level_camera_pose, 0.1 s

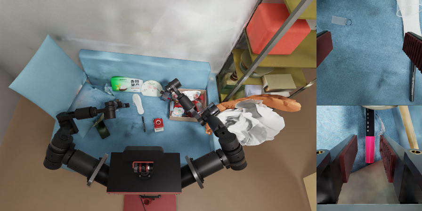R 94 1424 823, 2 93 37, 41 -34 84, 29. L -270 1325 660, 3 92 39, 98 -10 16, 84. Camera 1491, 2 89 46, 100 -2 0
R524856456502593537541466584029 L433831415503592539598490516084

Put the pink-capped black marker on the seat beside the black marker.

R524857456502593537541466584029 L433831415503592539598490516085
